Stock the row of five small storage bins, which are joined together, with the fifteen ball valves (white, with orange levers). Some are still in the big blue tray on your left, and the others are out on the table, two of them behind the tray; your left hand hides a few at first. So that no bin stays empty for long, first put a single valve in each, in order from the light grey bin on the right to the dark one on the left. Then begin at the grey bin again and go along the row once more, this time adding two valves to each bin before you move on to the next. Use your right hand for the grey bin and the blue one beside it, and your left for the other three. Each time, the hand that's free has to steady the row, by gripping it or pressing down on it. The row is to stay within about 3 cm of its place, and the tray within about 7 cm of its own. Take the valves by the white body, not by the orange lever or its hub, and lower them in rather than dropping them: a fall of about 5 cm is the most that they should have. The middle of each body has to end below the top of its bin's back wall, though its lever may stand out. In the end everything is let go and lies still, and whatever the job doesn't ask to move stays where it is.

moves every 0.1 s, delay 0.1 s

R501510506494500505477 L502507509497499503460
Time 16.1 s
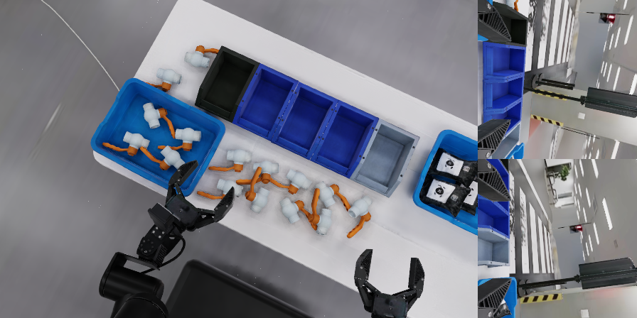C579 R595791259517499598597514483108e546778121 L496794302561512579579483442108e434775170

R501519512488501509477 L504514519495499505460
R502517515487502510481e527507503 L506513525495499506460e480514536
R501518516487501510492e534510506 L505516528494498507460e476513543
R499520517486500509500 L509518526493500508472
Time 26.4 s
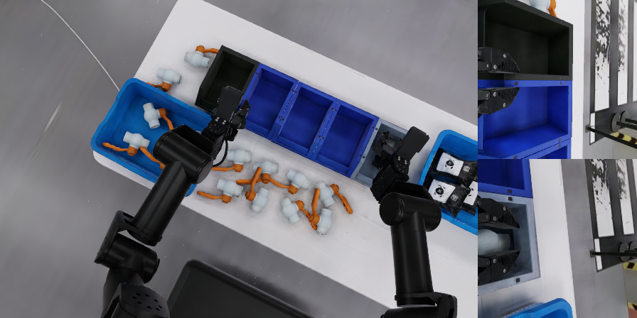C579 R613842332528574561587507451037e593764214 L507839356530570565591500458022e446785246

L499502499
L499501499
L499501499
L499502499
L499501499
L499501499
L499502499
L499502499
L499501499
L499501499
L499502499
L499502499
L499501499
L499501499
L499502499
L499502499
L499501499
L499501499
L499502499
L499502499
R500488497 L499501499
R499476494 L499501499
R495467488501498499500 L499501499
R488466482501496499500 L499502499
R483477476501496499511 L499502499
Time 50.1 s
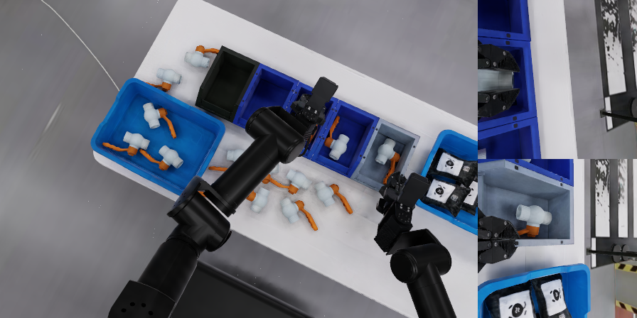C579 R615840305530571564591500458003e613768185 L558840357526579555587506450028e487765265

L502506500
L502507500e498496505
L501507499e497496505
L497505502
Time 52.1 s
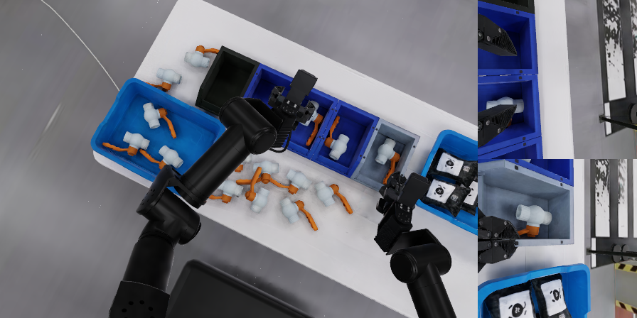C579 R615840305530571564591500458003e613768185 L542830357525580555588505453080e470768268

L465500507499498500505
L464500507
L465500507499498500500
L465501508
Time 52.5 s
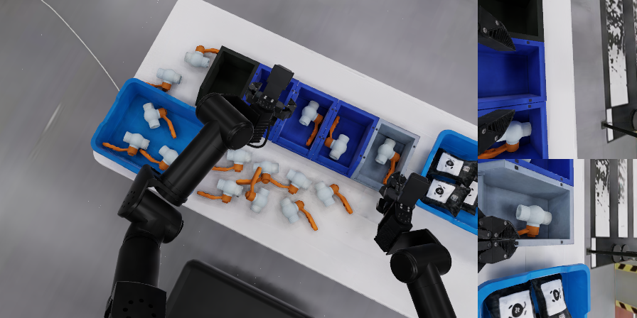C579 R615840305530571564591500458003e613768185 L528830360523580555589505455088e460769269

L466500507498498499500
L464501507
L464500508499498500500
L464500507
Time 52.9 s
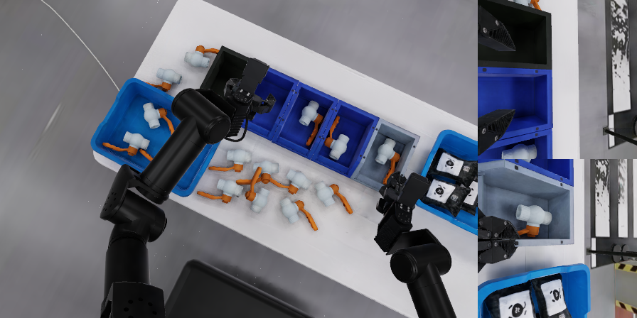C579 R615840305530571564591500458003e613768185 L514830363522581554590503457088e451769269

L466500507499498500500
L464501507
L465501507499498500500
L464500508
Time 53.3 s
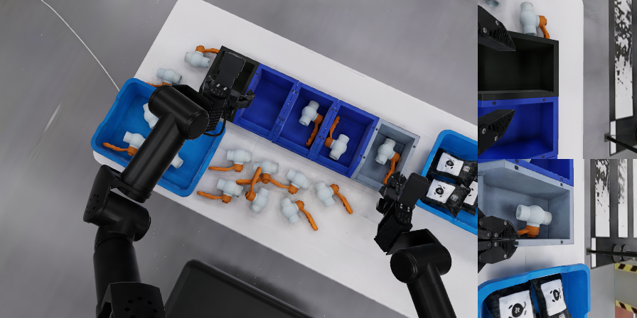C579 R615840305530571564591500458003e613768185 L500830365521582553591503459088e443767268

L465499508499498500500
L463500508499497500500
L464501507
L464501507499498500500
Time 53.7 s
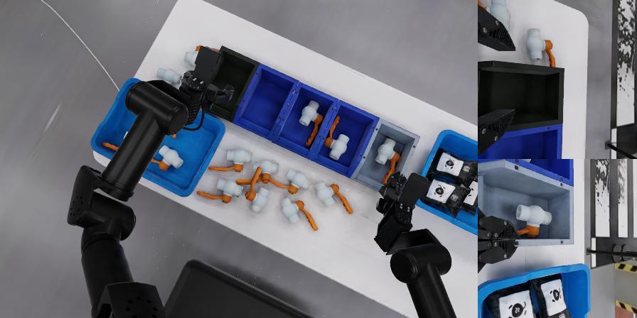C579 R615840305530571564591500458003e613768185 L486830368520583553592502461088e436764268

L463500508499498501500e489494499
L464500509499498500500
L464501507499497500500
L462501508499497501500
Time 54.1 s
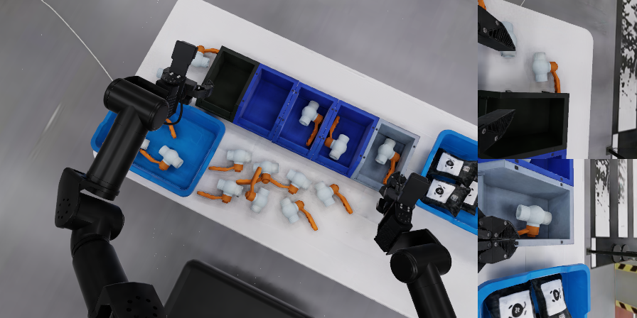C579 R615840305530571564591500458003e613768185 L472830371519583552593502463088e430761267

L466501507
L477500506
L482502505500498500500
L483503505
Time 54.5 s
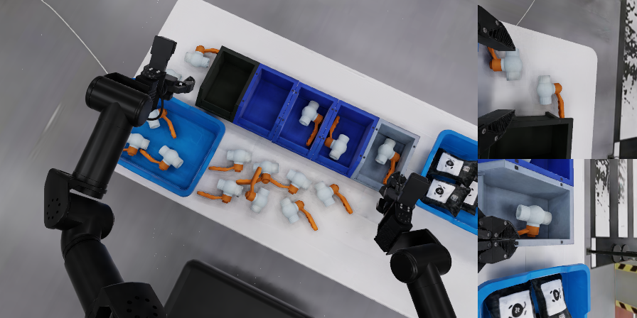C579 R615840305530571564591500458003e613768185 L461830373518584551594502465088e427758268

L481503505
L487505504499499501500
L492507504
L495506504
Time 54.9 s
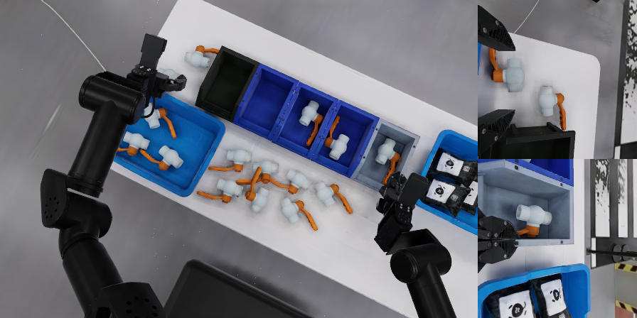C579 R615840305530571564591500458003e613768185 L455832375516584551594502467088e426757268

L497505502
L499505502
L501506502
L501507502
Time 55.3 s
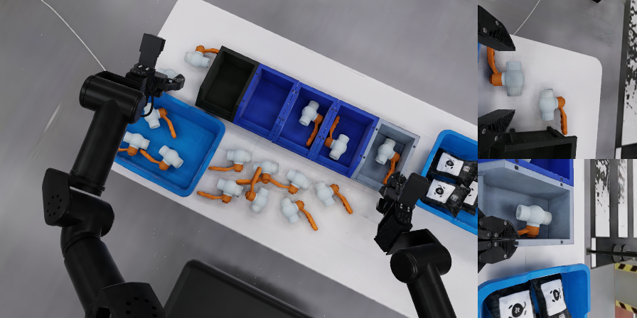C579 R615840305530571564591500458003e613768185 L454835376516585551594502467088e427757269

L500506502
L500503501
hold
hold
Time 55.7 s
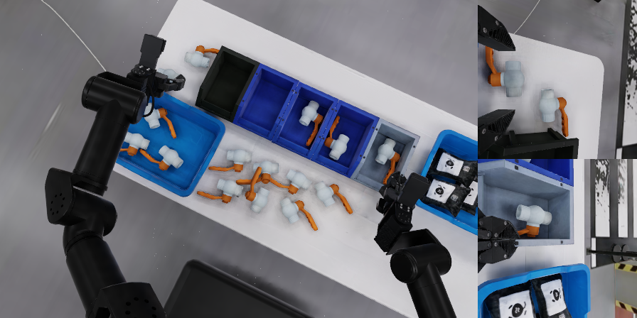C579 R615840305530571564591500458003e613768185 L454836376516585551594502467088e429757269

hold
L501511503
L501523506501500500500
L501528505
L500526505500501500500
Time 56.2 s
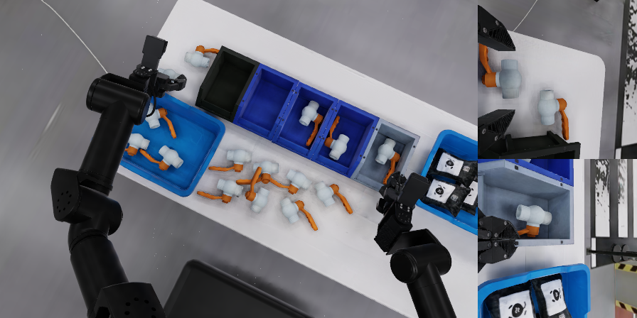C579 R615840305530571564591500458003e613768185 L454842378517584552594502467088e432758270

L501521506
L500519504
L501514504
L500511503
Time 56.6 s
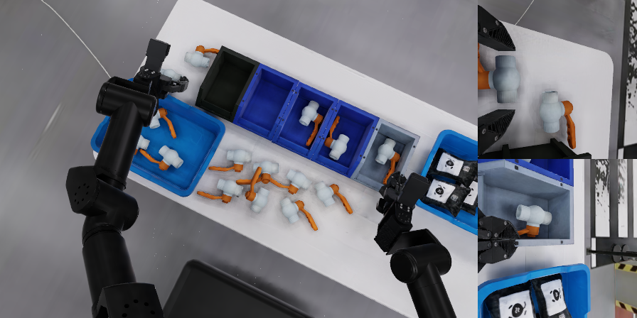C579 R615840305530571564591500458003e613768185 L455851380517584552594502466088e440759273

L500505502500499501460
L499502500500499501460
L500500500500500500460
L500500500500500499460
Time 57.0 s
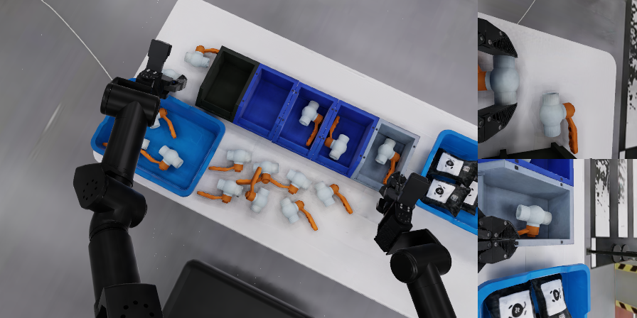C579 R615840305530571564591500458003e613768185 L455853381516584552594503466070e444758275

L500500500500500500460
L500500500500500500460
L500487499
L500473499
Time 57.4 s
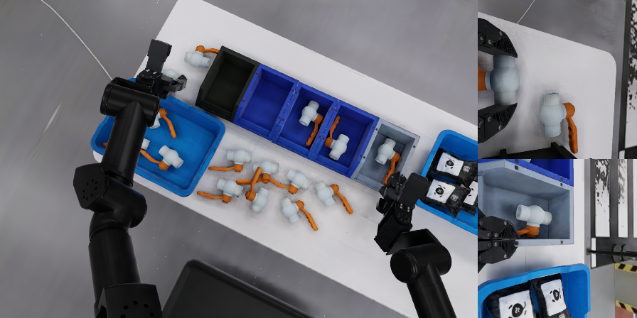C579 R615840305530571564591500458003e613768185 L455852381516584552594502466070e442758274

L500456502
L503449501
L509457499500495496490
L513469496498489493490
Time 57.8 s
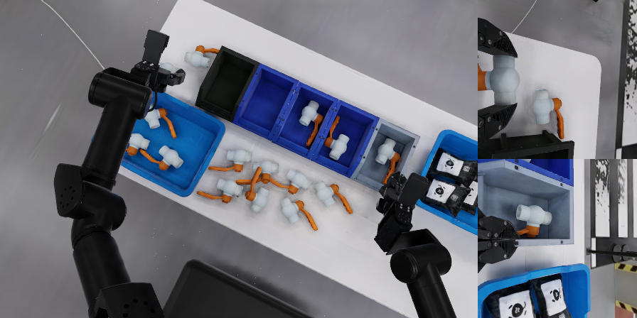C579 R615840305530571564591500458003e613768185 L456836380516584552595502468070e433757272

L515482493495486491490
L516485494495485489490
L516487494495484489490
L514488493495484489490
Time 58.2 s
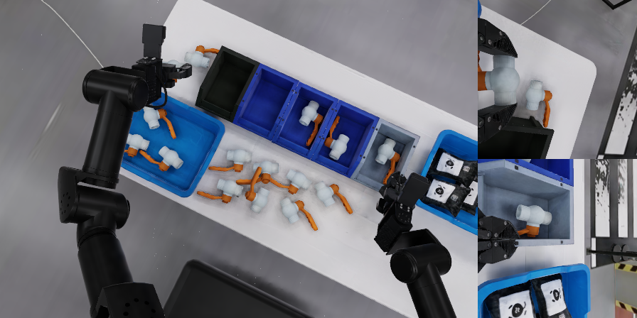C579 R615840305530571564591500458003e613768185 L461828378516585550599489488070e435758272

L510493495497491493490
L503497499500498497490e506505498
hold
hold
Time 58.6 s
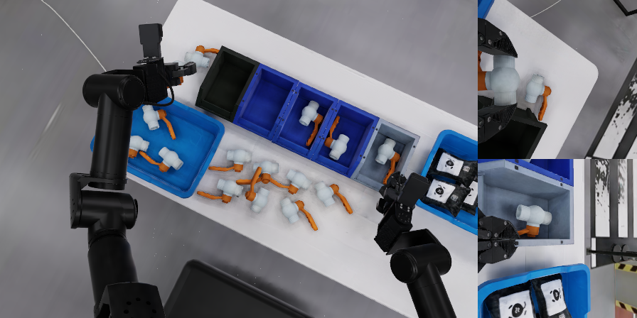C579 R615840305530571564591500458003e613768185 L464826377517586549598481499070e438761271

hold
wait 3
L513498497498494497490
L526497494496487493490
L538497492495486490490
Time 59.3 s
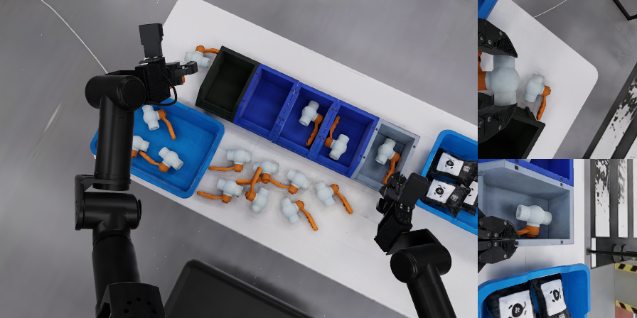C579 R615840305530571564591500458003e613768185 L467825376516586549598479506070e441763271

L535495494495485490490
L535494495496485490490
L535494495496485490490
L534497494495485490490
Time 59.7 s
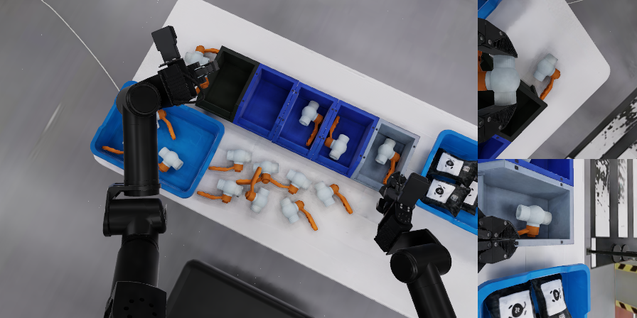C579 R615840305530571564591500458003e613768185 L481824373516587546590468529070e455769268

L535499494495485491490
L535499494496485491490
L535500494496486491490e520508489
L533503493495486492490e516507490
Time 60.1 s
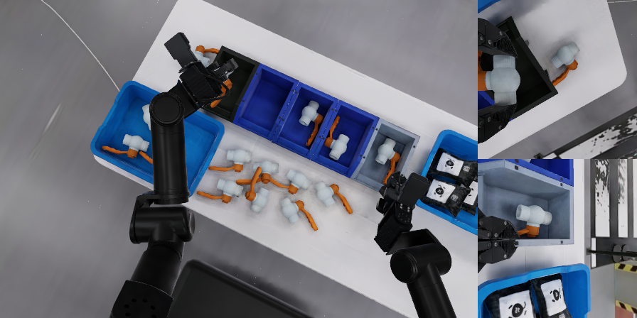C579 R615840305530571564591500458003e613768185 L495824371518588544577460550070e468773264

L533505492495486493490
L537505491495486492490
L534504492495485493490
L533504493495485493490e509501495
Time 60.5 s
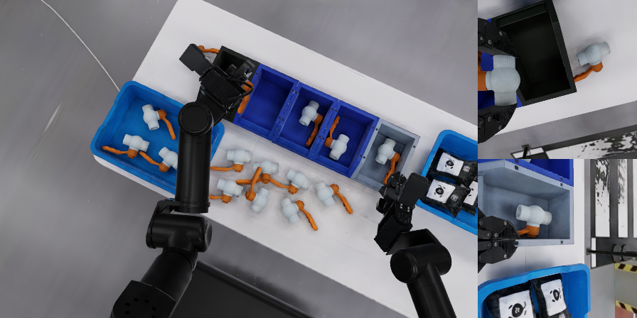C579 R615840305530571564591500458003e613768185 L508826368518589542559456568070e477775260

L535507492495486493490
L530516491496489495490
L529519493497493496490
L520525494498497499490
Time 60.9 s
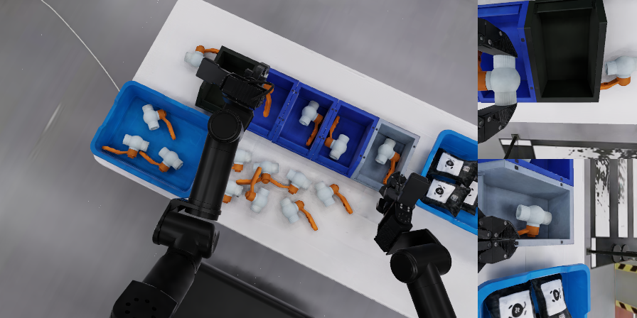C579 R615840305530571564591500458003e613768185 L520830366519590540540456580070e480774259

L512527496
L506519497
L503516499e492498506
L502515501e490497508
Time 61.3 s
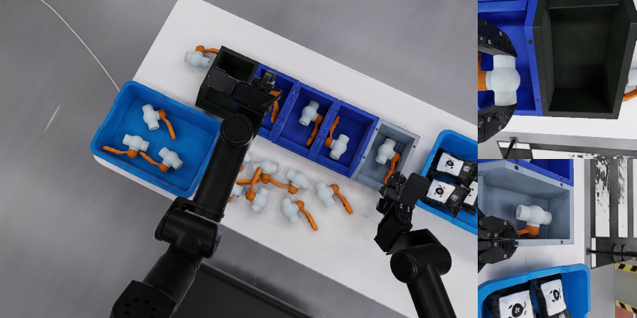C579 R615840305530571564591500458003e613768185 L525839365519590539538456582070e481773260

L499516499
L500512499
L500510500
L500509500
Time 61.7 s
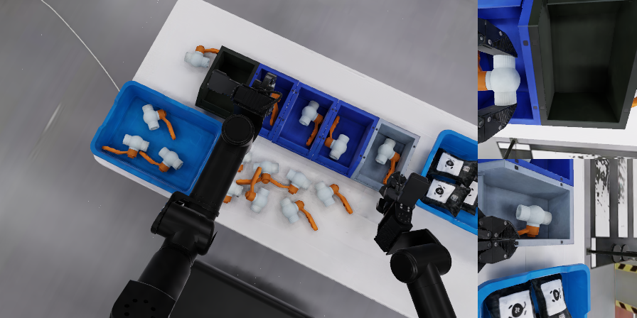C579 R615840305530571564591500458003e613768185 L525844365519590539538456581070e479772262

L500507500e493497505
L500506500e492497506
L499507500
L500507500
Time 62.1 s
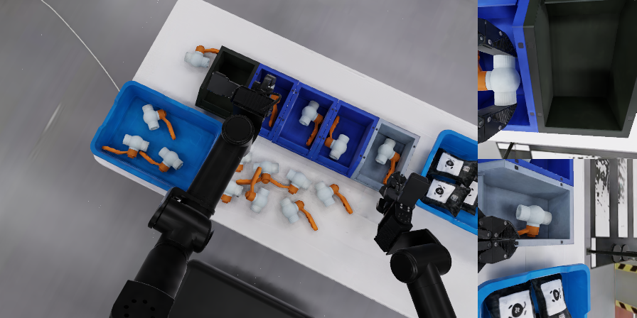C579 R615840305530571564591500458003e613768185 L525848365519590539538456581070e477771264

L500504500
L501502500500500500514
L501501500500500500508
L501501499500500500507e495499503
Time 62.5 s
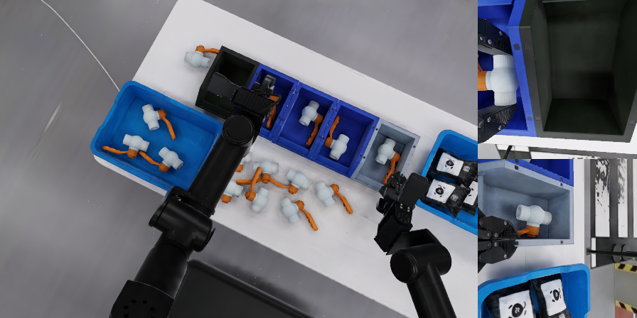C579 R615840305530571564591500458003e613768185 L524849365518590540538456581074e477771264

Le494499503
L498500501
hold
hold
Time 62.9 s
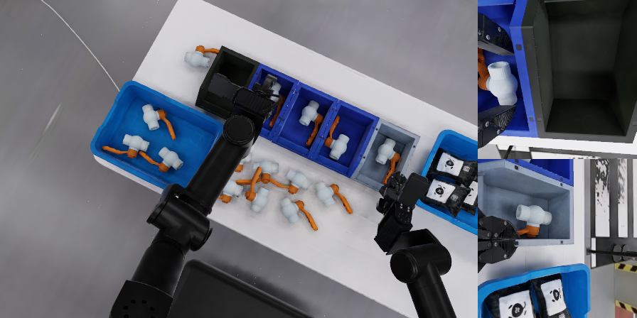C579 R615840305530571564591500458003e613768185 L525849365519590540538456581078e476771265

hold
hold
L497489498
L496477496
L496466495501502500500
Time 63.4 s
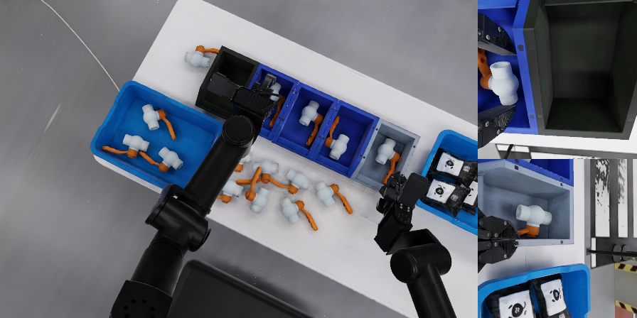C579 R615840305530571564591500458003e613768185 L524846364518590539538457582078e475772264

L495461493
L491466494501509504500
L489474495501515508500e471495510
L482483495501517509500e467492512
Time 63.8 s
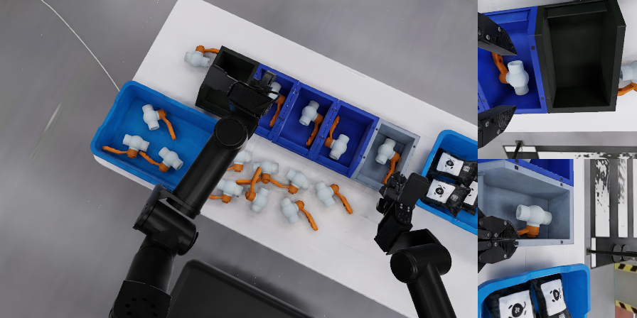C579 R615840305530571564591500458003e613768185 L522833361518591537547458578078e467774263

L480486495502518510500
L476493495501518509510
L475498495501518509510
L473501496501517509508
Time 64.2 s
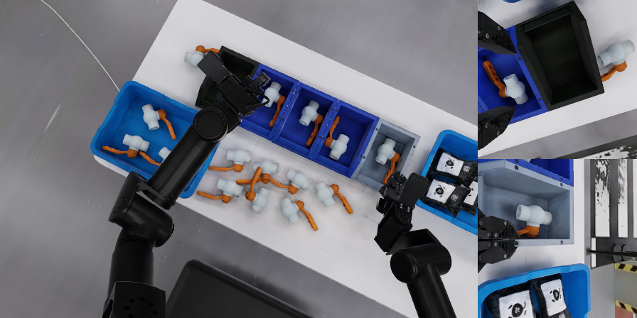C579 R615840305530571564591500458003e613768185 L513828359516593534571465561082e455771267

L475503495500517508500
L474503496500517508500
L473503496500518508500
L474503496500518508500
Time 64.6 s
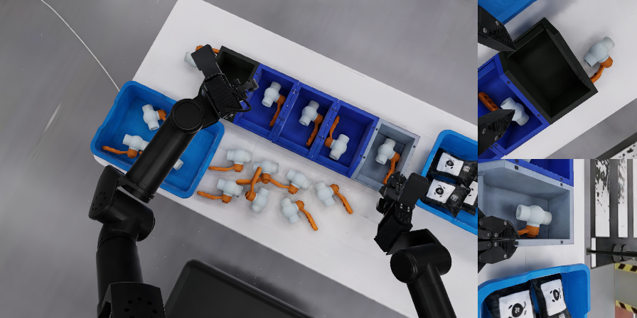C579 R615840305530571564591500458003e613768185 L503829357513594531588474541088e446766269

L473503497500517508500
L474503497499517508500
L474503497499518508500
L473502497500518508500
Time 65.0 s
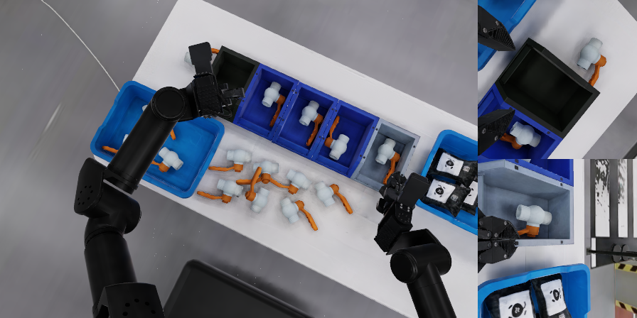C579 R615840305530571564591500458003e613768185 L493830355511596527598485516088e440760272

L472502497500518508500
L473502497499518507500
L473502497499517507500
L473502497499517507500
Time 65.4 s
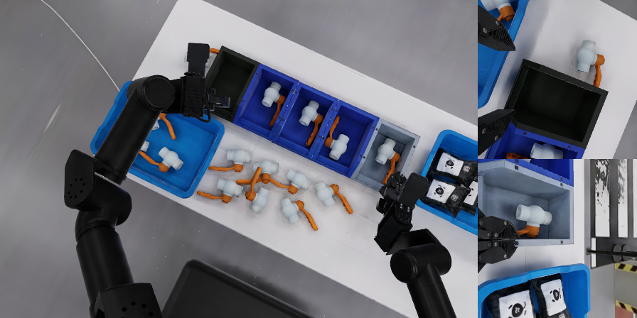C579 R615840305530571564591500458003e613768185 L482831353508597523599494489088e437753276

L473502496498518507500
L473502497498518507500
L473501498499518507500
L474501497499519507500
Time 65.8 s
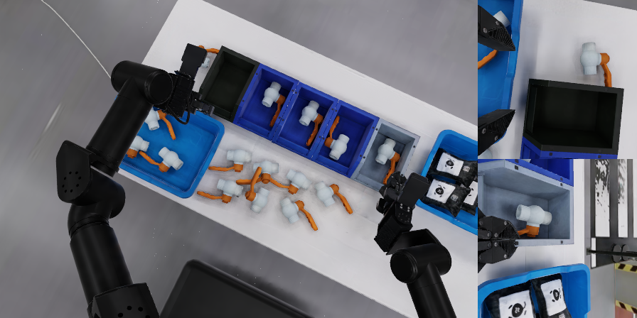C579 R615840305530571564591500458003e613768185 L471833351505598519593502464088e435746278

L474502496499519506500
L473502496498519506500
L472503496498519507500e486482500
L474502496498519506500
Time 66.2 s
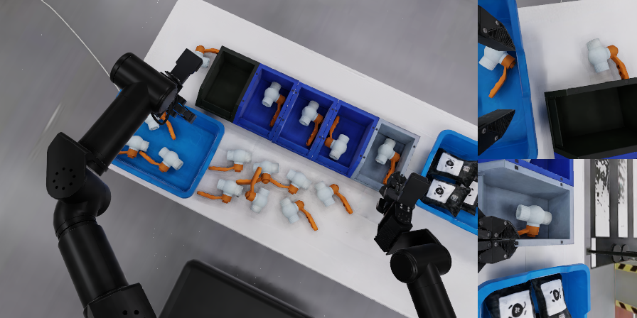C579 R615840305530571564591500458003e613768185 L461834349503599515579507440088e430741278

L472503496498519506500
L474503496498518506500
L479503496498516505500
L485502497499511503500
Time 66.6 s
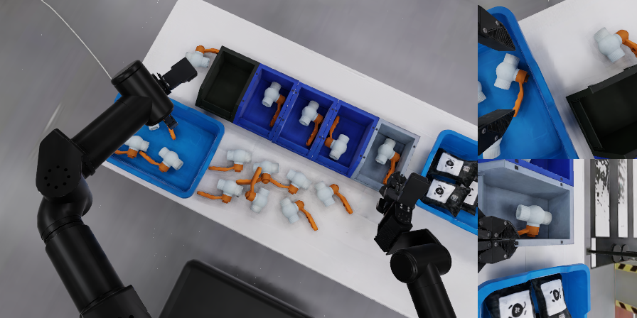C579 R615840305530571564591500458003e613768185 L451835347499599512560510421088e424735277

L487501498499509502500
L489501498499508502500
L489501498499507502500
L493501498499506501500
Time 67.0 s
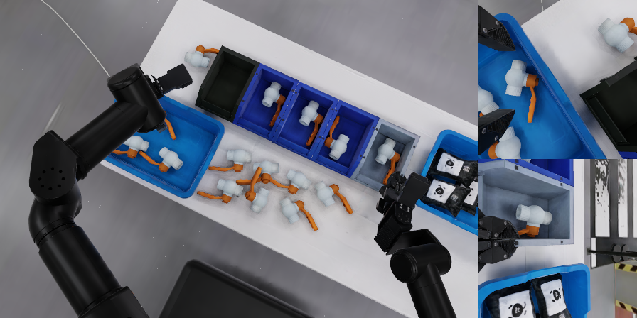C579 R615840305530571564591500458003e613768185 L446835346498599510549510413088e421734276

L493501499499505502500
L493501499499505502500
L493501500500506501500
L493501500500505501500
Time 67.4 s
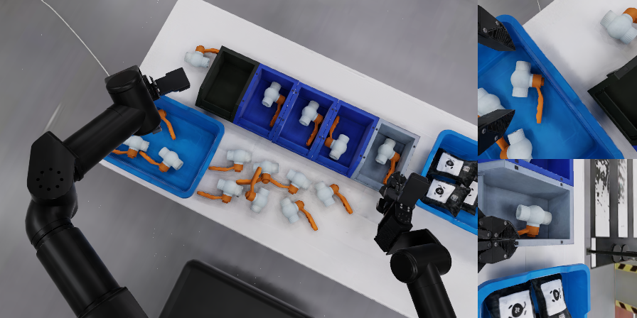C579 R615840305530571564591500458003e613768185 L443836346497600509542509410088e420733275

L496500499
hold
hold
hold
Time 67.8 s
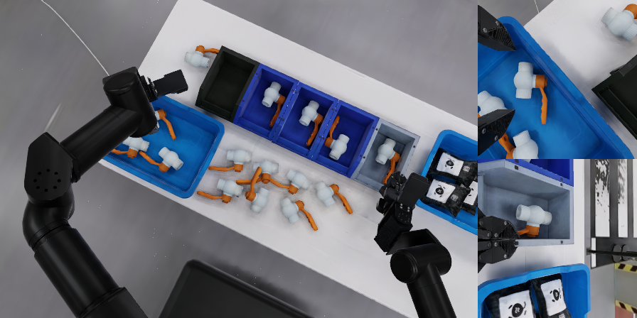C579 R615840305530571564591500458003e613768185 L442836346496600509539510408088e419733274

hold
L500512500502501501500
L500524500504503501500
L501530498502503501500
L500528500
L500524501
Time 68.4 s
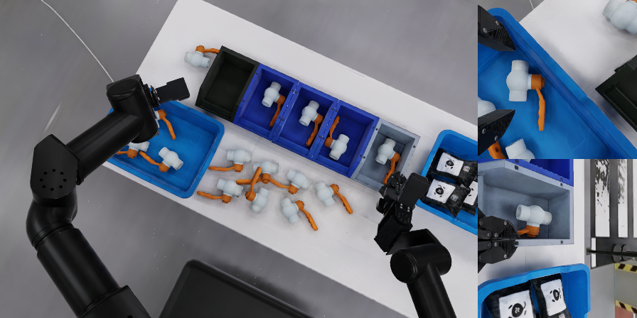C579 R615840305530571564591500458003e613768185 L442844346495599513536514408088e420736274

L499521501
L499517501
L500514501
L500507501501500500460
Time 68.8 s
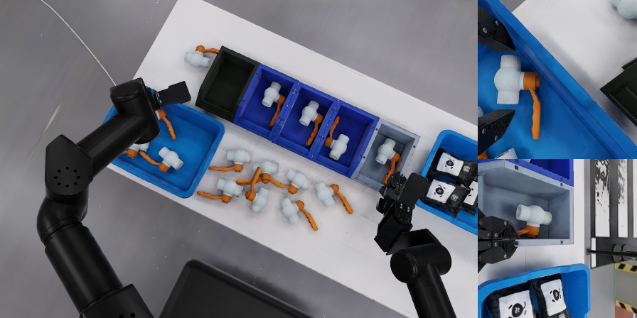C579 R615840305530571564591500458003e613768185 L441852347495599513536514408088e424740275

L501503500501500500460
L502501499500500500460
L501501499499500500460
L501501499499500500460
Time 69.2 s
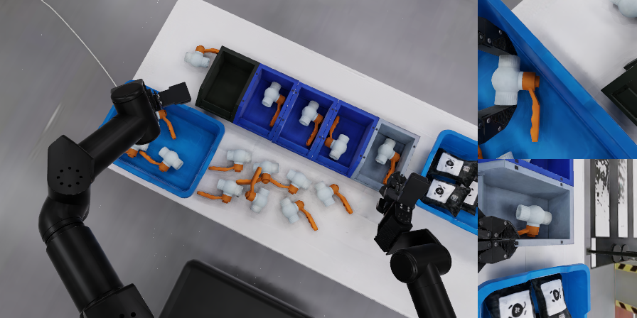C579 R615840305530571564591500458003e613768185 L441853347495599514536515408072e424741275

L501501500500500500460
L501487500
L501474500
L508459503503505498490
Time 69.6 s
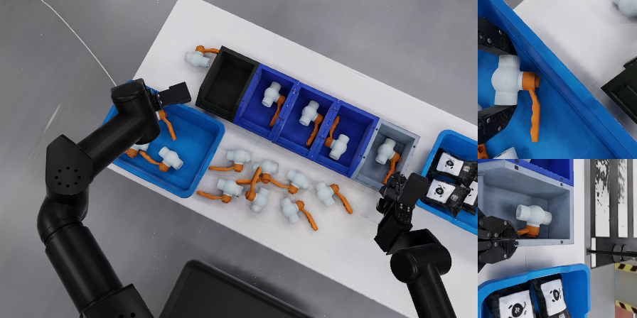C579 R615840305530571564591500458003e613768185 L441850347494599513536514408072e423739275

L515453503505510497490
L531456505507514497490
L544463506508516497490
L552466504508517496490e495497497
